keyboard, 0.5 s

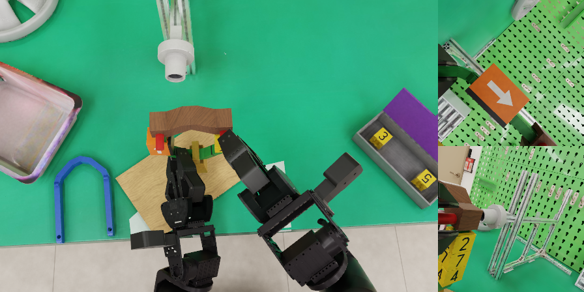R 21 703 251, -51 20 84, 40 92 3, 29. L -81 853 278, -20 -14 97, 71 -70 4, 12. Camera 978, 0 94 33, 100 0 0

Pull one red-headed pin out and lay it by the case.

R> s10 x29 L> x12
